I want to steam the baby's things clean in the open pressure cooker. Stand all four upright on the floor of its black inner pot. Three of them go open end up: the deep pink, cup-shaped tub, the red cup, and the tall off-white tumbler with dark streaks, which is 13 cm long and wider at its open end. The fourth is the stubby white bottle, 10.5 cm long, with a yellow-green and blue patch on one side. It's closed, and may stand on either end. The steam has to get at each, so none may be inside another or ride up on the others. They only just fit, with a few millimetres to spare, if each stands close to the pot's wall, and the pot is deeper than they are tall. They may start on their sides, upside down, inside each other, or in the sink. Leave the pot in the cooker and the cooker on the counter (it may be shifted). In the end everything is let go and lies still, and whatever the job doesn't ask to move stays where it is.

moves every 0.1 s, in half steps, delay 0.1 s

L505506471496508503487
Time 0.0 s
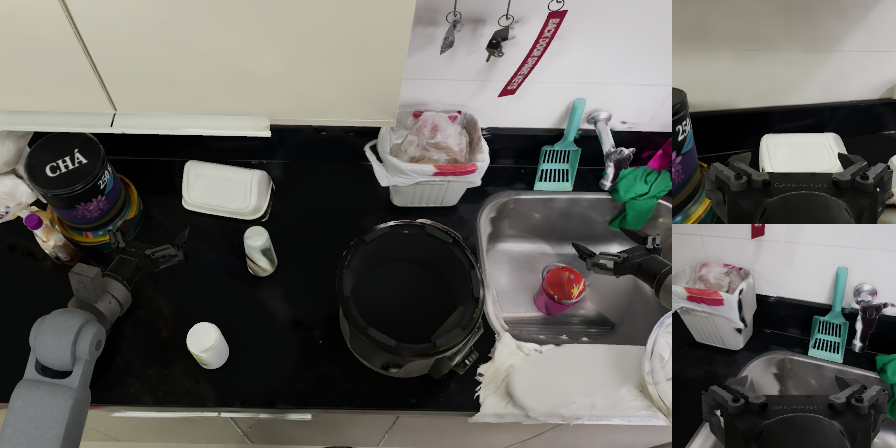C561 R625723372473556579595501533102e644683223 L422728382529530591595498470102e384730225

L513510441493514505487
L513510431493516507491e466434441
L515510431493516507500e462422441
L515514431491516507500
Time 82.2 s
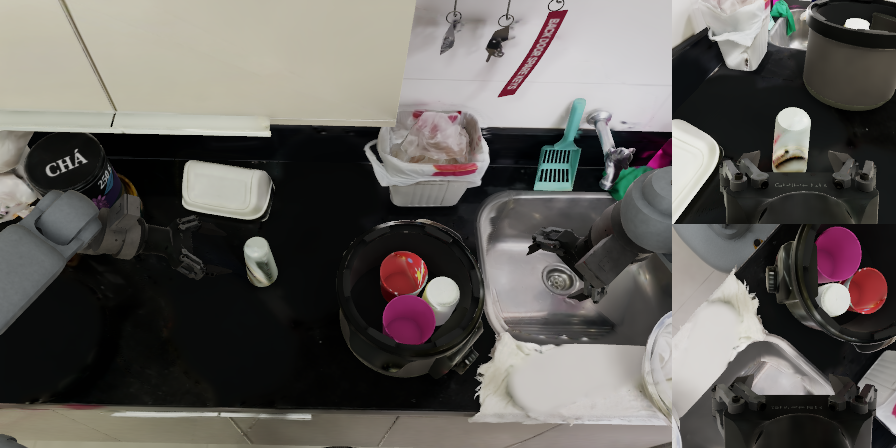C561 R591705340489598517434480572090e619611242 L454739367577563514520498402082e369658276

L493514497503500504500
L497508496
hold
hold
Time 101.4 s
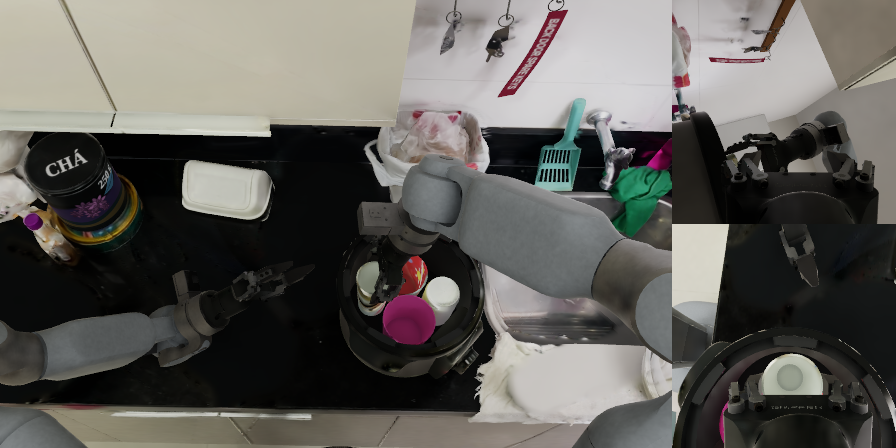C561 R518724343475597498492500600065e588607286 L492701345583449524459416464080e376675292

R500528498
R500520500
R500516500
R500516502
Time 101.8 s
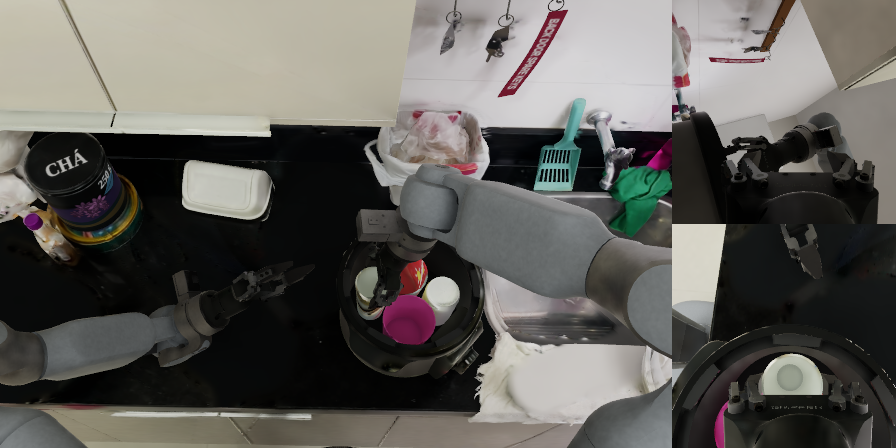C561 R518729342475597498492500600065e588609288 L492701345583449524459416464080e376675292

R500516500
R500516500
R500516500
R502514500
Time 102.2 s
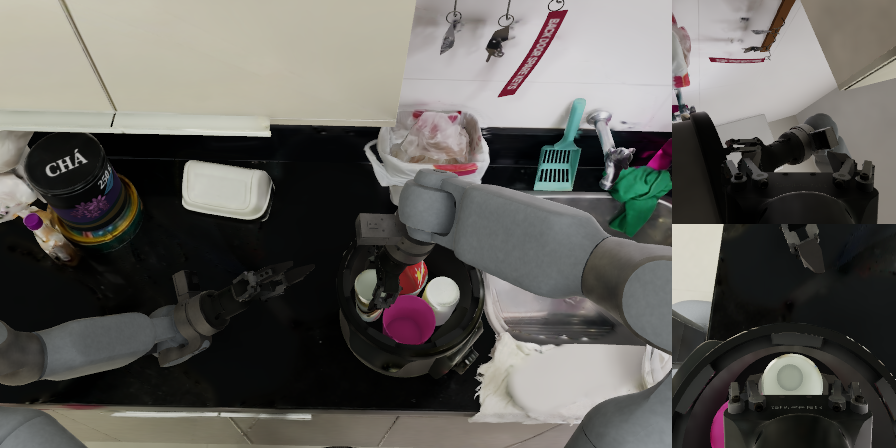C561 R518732342475597498492500600065e588610289 L492701345583449524459416464080e376675292

R502508500
R500502502
hold
hold
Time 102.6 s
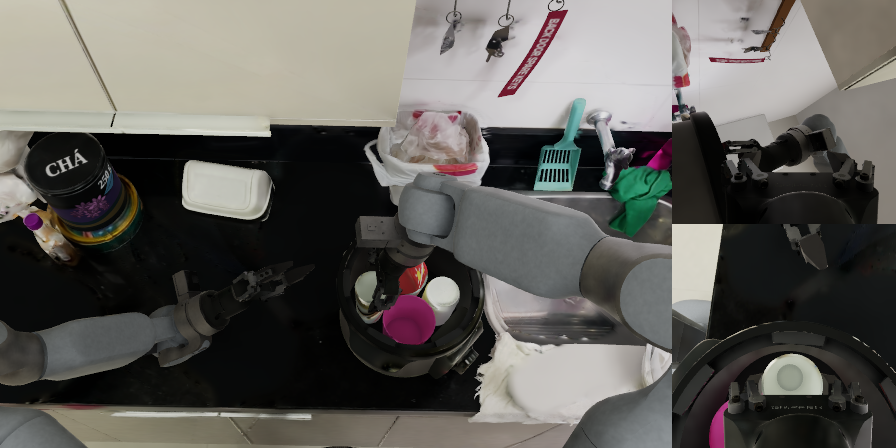C561 R518733342475597498492500600065e588611290 L492701345583449524459416464080e376675292

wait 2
R500500502502500500514
R500500500502500500511
R500500498500498500508
hold
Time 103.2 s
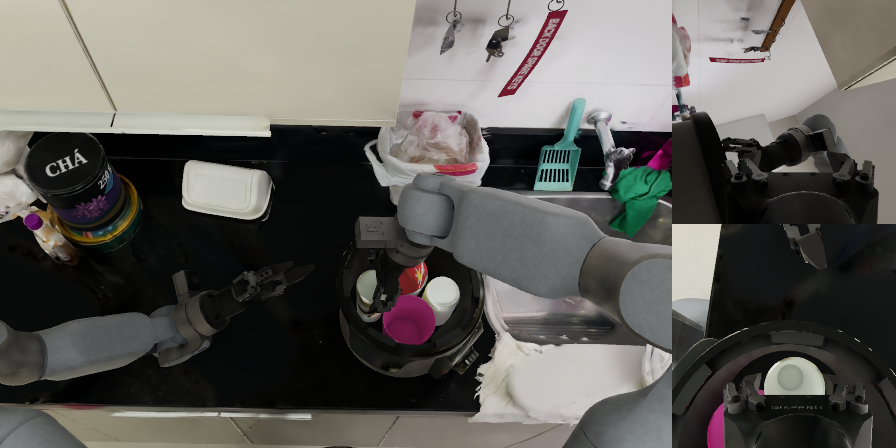C561 R518733343476597498492500600073e588611290 L492701345583449524459416464080e376675292

hold
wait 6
R502470500
R504442501
R527430506
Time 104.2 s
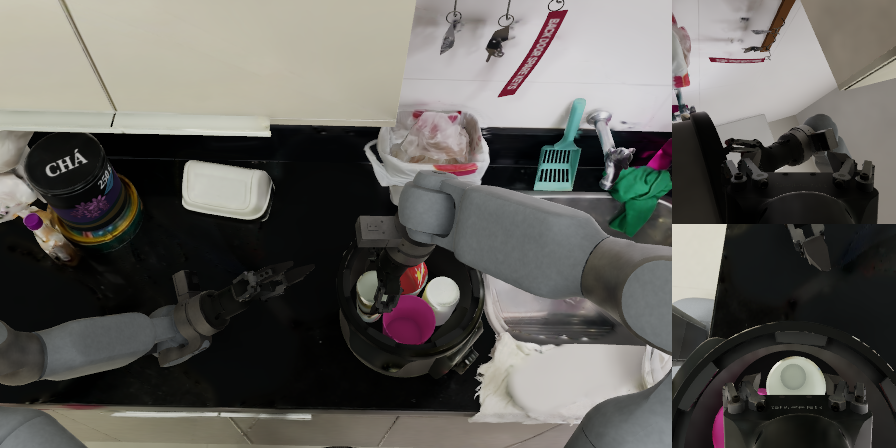C561 R518732341476597497491501600074e588610289 L492701345583449524459416464080e376675292

R549436504
R565458502
R571478501
R574488496
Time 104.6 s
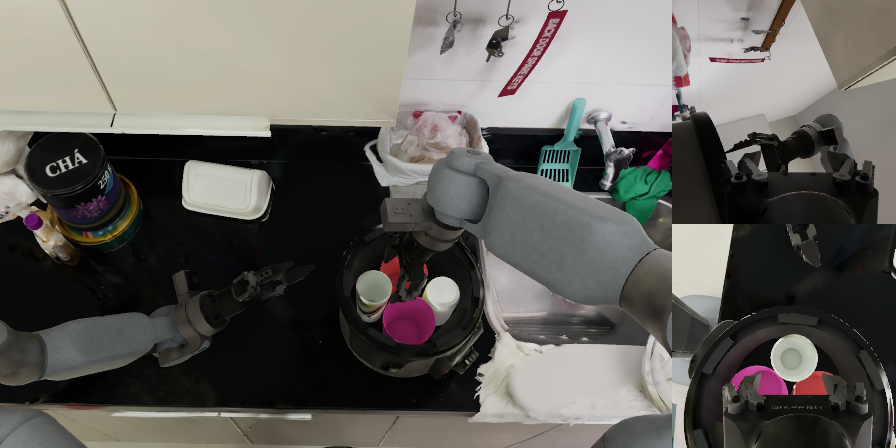C561 R528719342476597498490499600074e594606280 L492701345583449524459416464080e376675292

R548492496
R548492496
R562490496
R574488496
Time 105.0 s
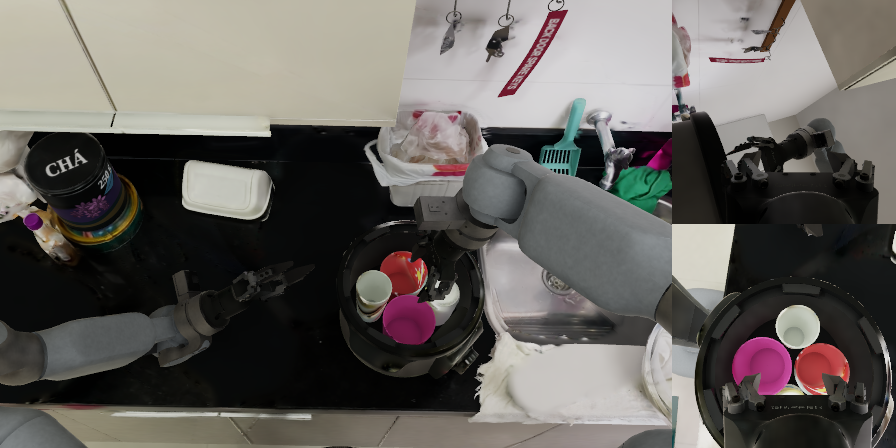C561 R540717342476597498490500599074e600607275 L492701345583449524459416464080e376675292

R546492499
R549490500
R562488496
R575486500
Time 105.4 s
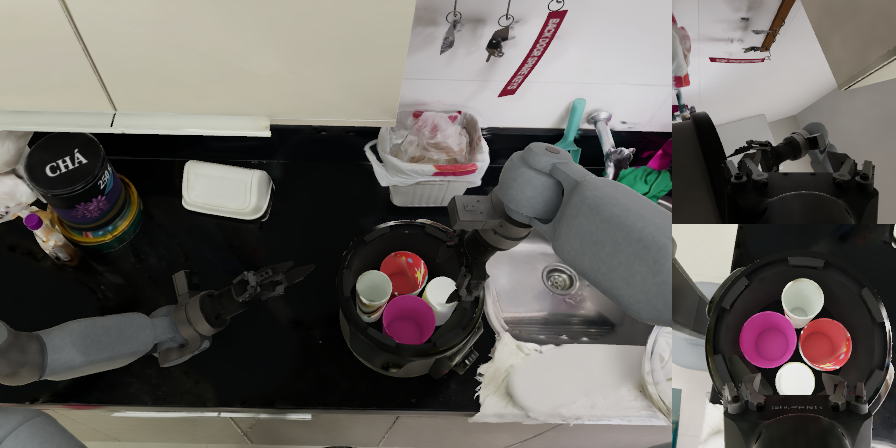C561 R551715341476597498490500599074e606608270 L492701345583449524459416464080e376675292

R549492500e529512479
R549490500e527514479
R560488497
R573486499
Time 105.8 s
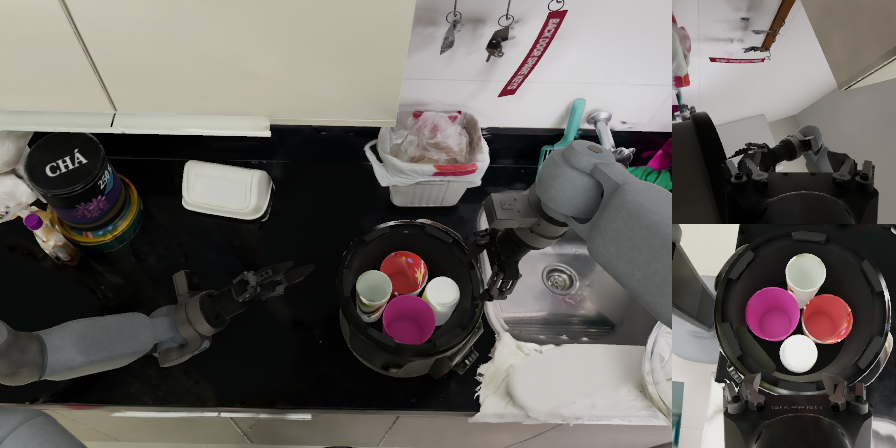C561 R561714340476597498490500599074e611610265 L492701345583449524459416464080e376675292

R546492499
R547490501
R562488498
R571488501
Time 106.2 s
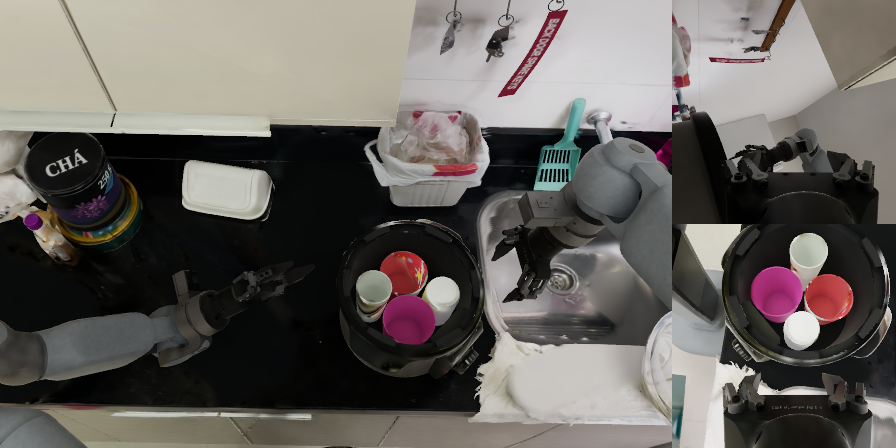C561 R574711340476597498490500599074e615612261 L492701345583449524459416464080e376675292

R549492500e499494484
R538492500e492488489
R538492498
R538492498
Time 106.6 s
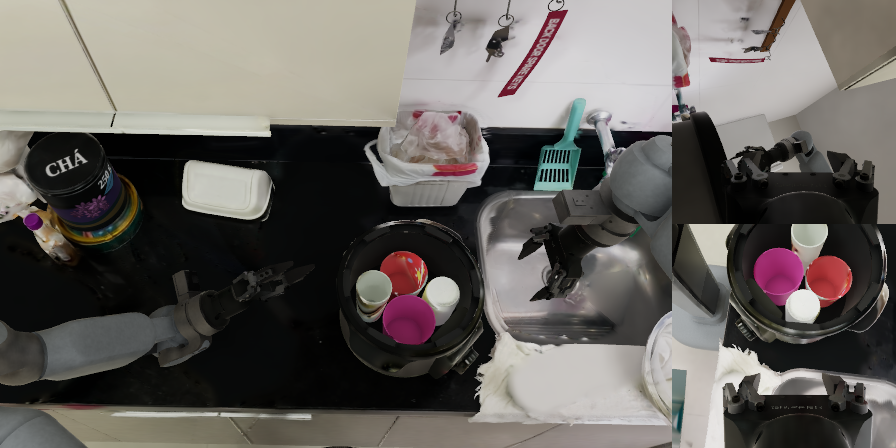C561 R584710340476597498490500600074e616612258 L492701345583449524459416464080e376675292

R532494499
R524496500e489490496
R520496499e484484499
R520496499
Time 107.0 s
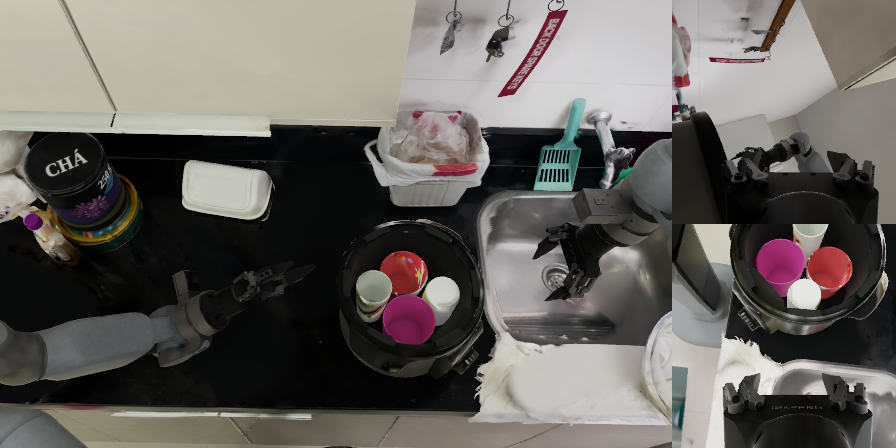C561 R589709340475597498490500600074e617611257 L492701345583449524459416464080e376675292

R516496499
R516498499
R518498499e488488500
R512498498e480484501
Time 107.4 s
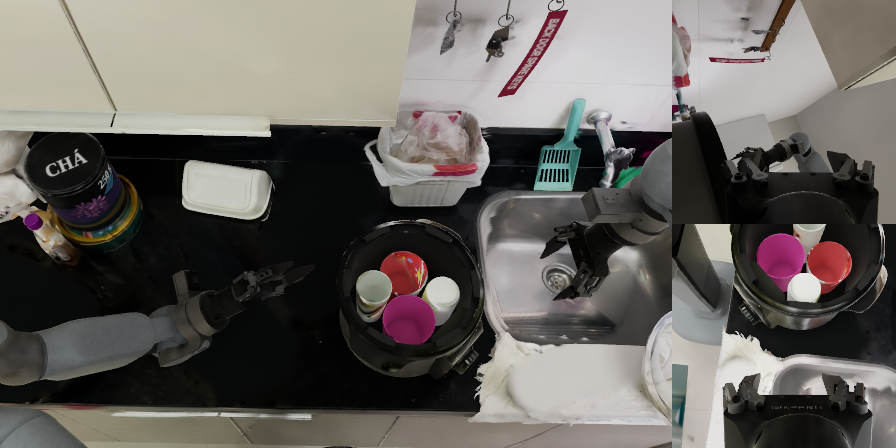C561 R592708340475597498490500600074e615610256 L492701345583449524459416464080e376675292

R506498501
hold
hold
hold
